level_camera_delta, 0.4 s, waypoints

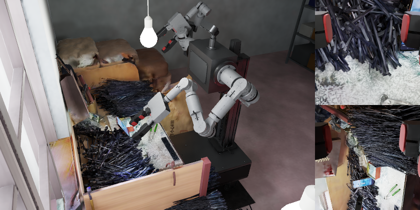R 14 864 2105, -71 64 -29, 61 76 21, 106. L -149 1126 1361, -68 73 -7, -16 -5 99, 106. Camera 1288, 0 56 83, 100 0 0

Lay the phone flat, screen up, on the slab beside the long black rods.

R500500500500500500500 L471504564503497525500
